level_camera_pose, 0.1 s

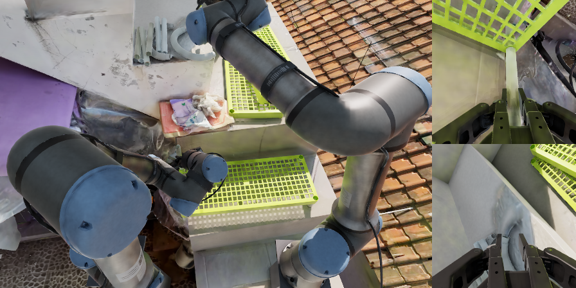R -47 451 873, -37 71 60, 65 65 -38, 27. L -141 840 522, -45 69 56, -78 0 -63, 19. Camera 1019, 0 82 57, 100 0 0
R488613468463571560565565462027 L465710381455569556422500437019

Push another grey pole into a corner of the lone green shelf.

R460619457453567558579561494027 L465710380455569556422500437000
